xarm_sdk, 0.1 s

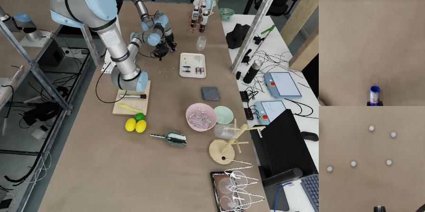R 356 -6 74, 0 0 -100, -95 -32 0, 7. L 467 200 26, 33 4 -94, -62 77 -19, 13. Camera 417 -1132 1011, -3 57 -82, 100 6 0
right.set_servo_cartesian([356.5, -6.3, 74.0, -179.8, -0.1, -71.2])
right.set_gripper_position(71)
left.set_servo_cartesian([467.1, 200.2, 26.1, -168.9, 15.9, -138.1])
left.set_gripper_position(123)

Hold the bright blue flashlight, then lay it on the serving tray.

right.set_servo_cartesian([356.5, -6.2, 74.2, -179.8, -0.1, -71.2])
right.set_gripper_position(4)
left.set_servo_cartesian([438.4, 172.1, 65.0, -154.6, 1.5, -124.6])
left.set_gripper_position(3)
